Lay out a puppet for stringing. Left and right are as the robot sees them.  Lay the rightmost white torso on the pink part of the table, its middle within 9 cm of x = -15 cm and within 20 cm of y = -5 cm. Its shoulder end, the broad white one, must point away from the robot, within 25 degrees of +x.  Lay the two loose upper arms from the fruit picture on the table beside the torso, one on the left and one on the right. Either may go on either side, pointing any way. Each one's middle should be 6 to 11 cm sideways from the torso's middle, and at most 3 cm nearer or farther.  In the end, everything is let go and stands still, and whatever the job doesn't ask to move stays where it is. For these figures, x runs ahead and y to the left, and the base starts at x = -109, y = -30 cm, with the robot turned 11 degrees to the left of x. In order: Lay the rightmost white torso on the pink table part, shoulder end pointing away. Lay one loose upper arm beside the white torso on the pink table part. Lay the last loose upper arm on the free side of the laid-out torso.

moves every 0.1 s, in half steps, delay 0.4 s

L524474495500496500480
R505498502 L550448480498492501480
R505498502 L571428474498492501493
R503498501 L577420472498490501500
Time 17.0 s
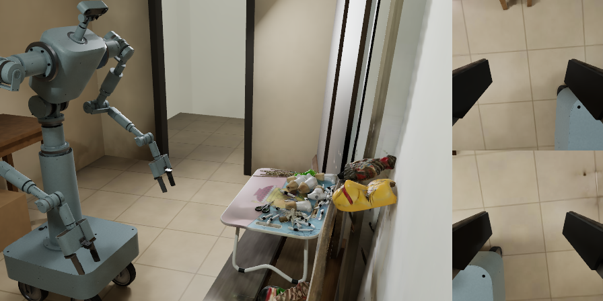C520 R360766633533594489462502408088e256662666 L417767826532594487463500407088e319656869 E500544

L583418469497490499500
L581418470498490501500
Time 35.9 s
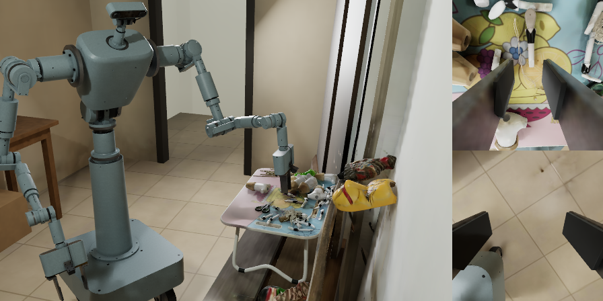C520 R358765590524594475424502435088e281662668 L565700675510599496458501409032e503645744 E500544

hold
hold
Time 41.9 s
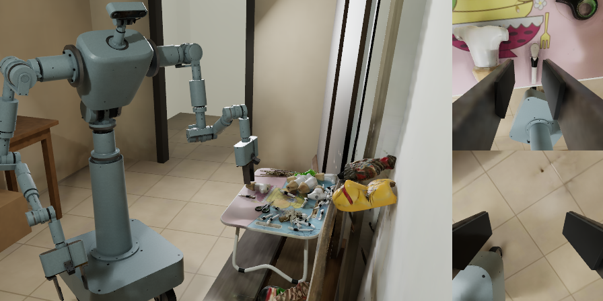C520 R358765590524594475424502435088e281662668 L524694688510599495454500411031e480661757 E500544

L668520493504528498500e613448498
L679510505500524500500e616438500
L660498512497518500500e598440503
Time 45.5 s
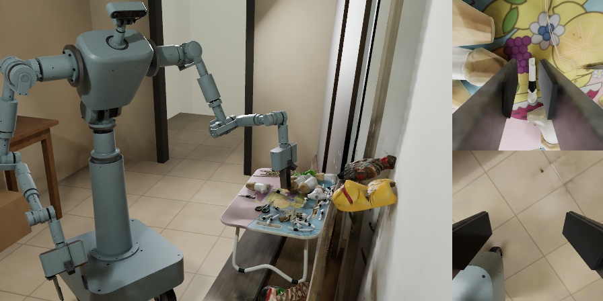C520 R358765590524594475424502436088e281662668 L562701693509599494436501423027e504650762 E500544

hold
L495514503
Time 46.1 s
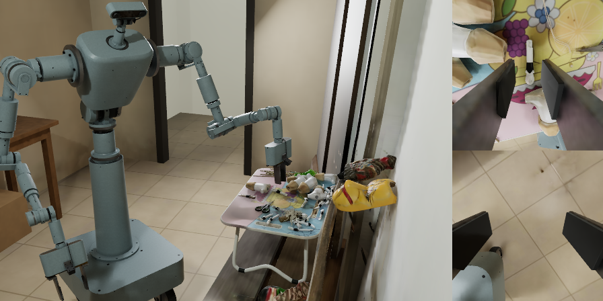C520 R359765590524594475424502435088e281662668 L559699696509599494436501423030e501652765 E500544

L497522500
L501528498
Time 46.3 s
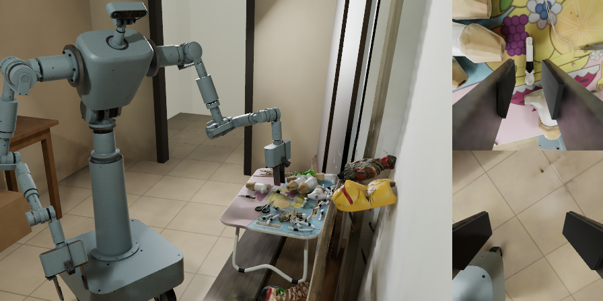C520 R359765590524594475424502435088e281662668 L558701696509599494436501423030e500653765 E500544

L500530500
L500530500
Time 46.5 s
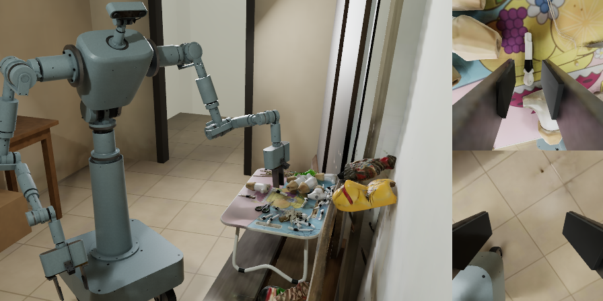C520 R359765590524594475424502435088e281662668 L557704697508599494437500423030e499654766 E500544

L500530500
L500516500502500501471
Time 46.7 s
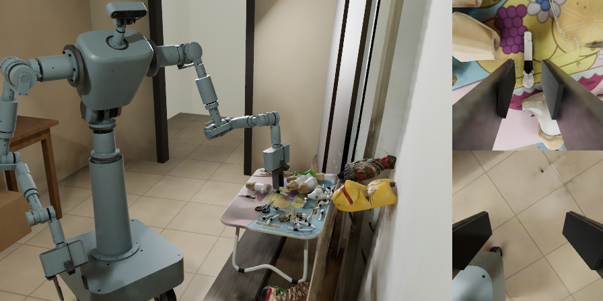C520 R359765590524594475424502435088e281662668 L557705696509599493437500422030e499654767 E500544

L499506502502500501471
L498502499500500500487
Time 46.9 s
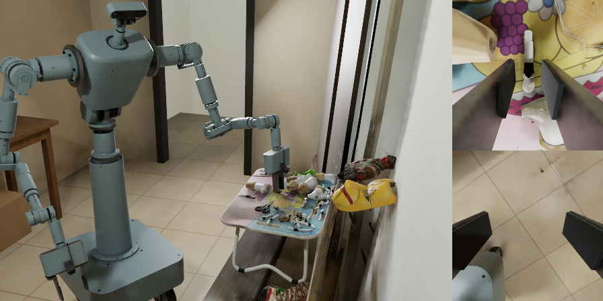C520 R359765590524594475424502435088e281662668 L557709696509599493437500422030e498655767 E500544

L500502500500500500487
L500500500500500500487
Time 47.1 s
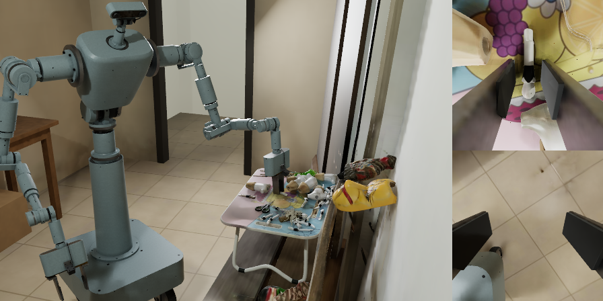C520 R359765590524594475424502435088e281662668 L557711697508599494437500422014e498655767 E500544

L496462505
L494426510
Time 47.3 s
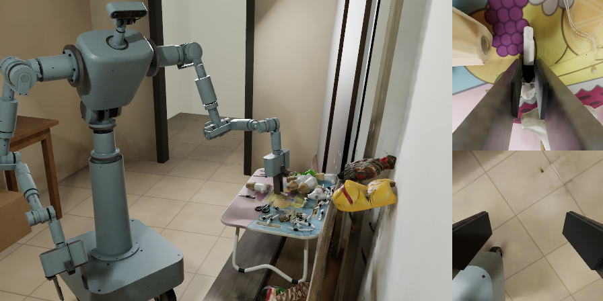C520 R359765590524594475424502435088e281662668 L558711697508599494437501422014e498655767 E500544

L489420525
L481430540
L490464526
L499492507
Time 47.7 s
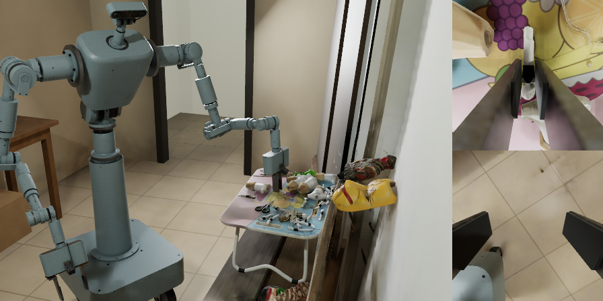C520 R359765590524594475424502435088e281662668 L556704697507600494437500423014e498654767 E500544

hold
hold
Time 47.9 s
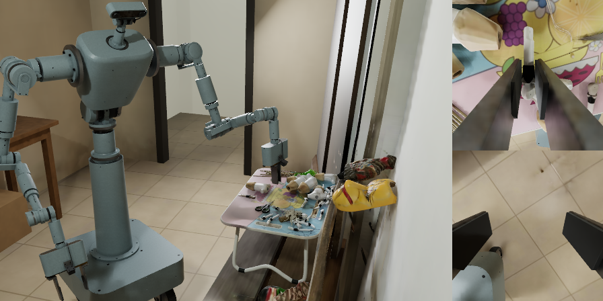C520 R358765590524594475424502436088e281662668 L554696700508599494437500423014e498654767 E500544

hold
L487516524e482512521
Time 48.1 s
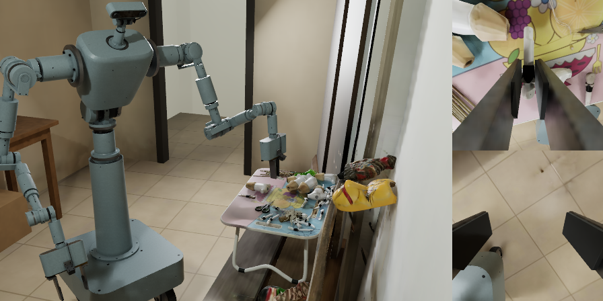C520 R358765590524594475424502435088e281662668 L553695702508599493437500423014e498655768 E500544

L460544576e442534566
L441560620502496501490e411542603
L447546607e422530588
L473522553e461512543
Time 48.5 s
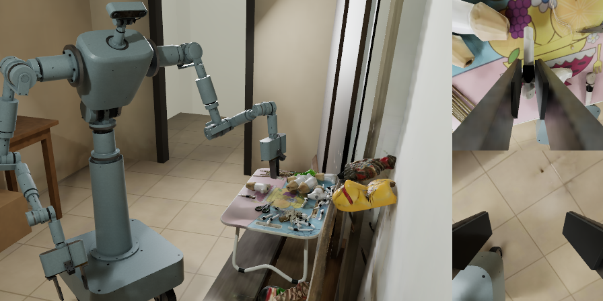C520 R358765590524594475424502436088e281662669 L553696703508599493437499422014e496656771 E500544

L494506513
hold
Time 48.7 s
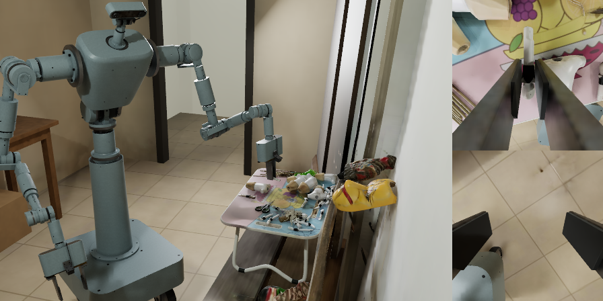C520 R357765590524594475423502436088e281662669 L546702713508599493437500422014e489659778 E500544

hold
hold
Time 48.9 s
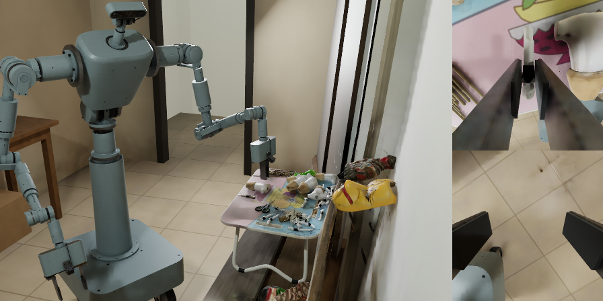C520 R358765590524594475423502436088e281662669 L543704722507600494438500421014e484661784 E500544

L500514500
L500526500
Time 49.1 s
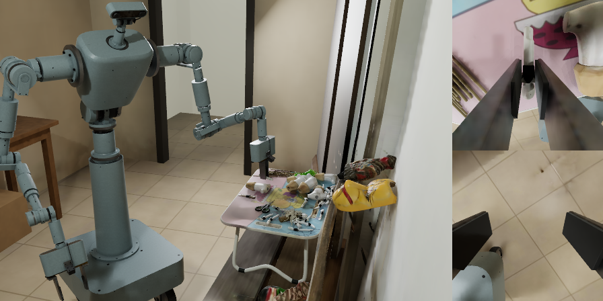C520 R359765590524594475424502435088e281662668 L543704722507600494439500421014e484661785 E500544

L499530502501500498490
L499528502
L497522503
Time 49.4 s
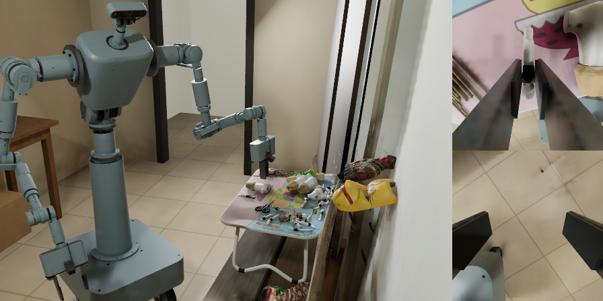C520 R359765590524594475424502435088e281662668 L544705722508599494438500421014e483661786 E500544

L499516502
L499508502500500500516
